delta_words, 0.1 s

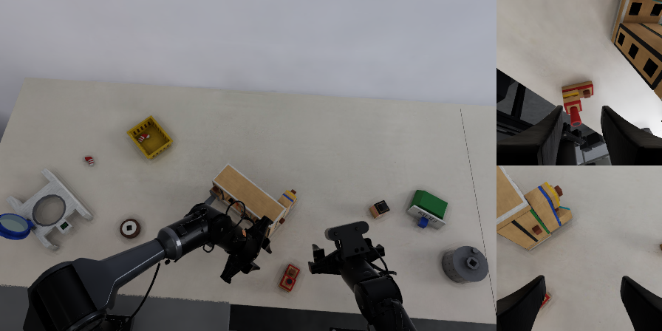R 202 822 145, -15 83 54, 97 3 23, 81. L 32 845 122, 44 89 -13, 59 -18 78, 39. Camera 966, 0 92 39, 100 0 0

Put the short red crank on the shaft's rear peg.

R right 1 up 5 away 3 tipaway 2 open 1 L right 43 down 26 near 33 tipnear 11 ccw 7 tipleft 2 close 1
